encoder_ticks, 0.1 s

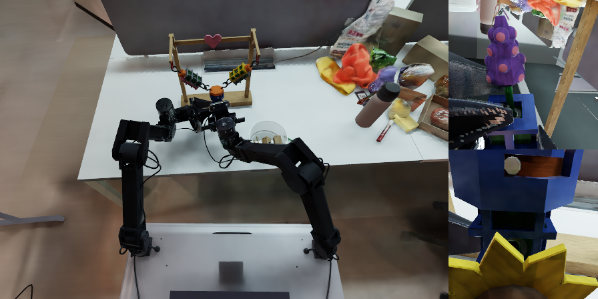R joints 42 125 78 33 29 7, 494 50 111, 94 23 -24, 24 -97 0, 37. L joints -8 134 78 62 67 165, 503 74 135, 26 -96 4, 95 25 -20, 38. Camera -95 13 865, 48 2 -87, 1 -100 -1
2527,3471,2936,2423,2378,2127,37,1956,3571,2931,2757,2810,3922,38

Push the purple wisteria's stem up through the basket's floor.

2553,3421,2858,2433,2402,2134,39,1958,3574,2937,2770,2809,3918,0
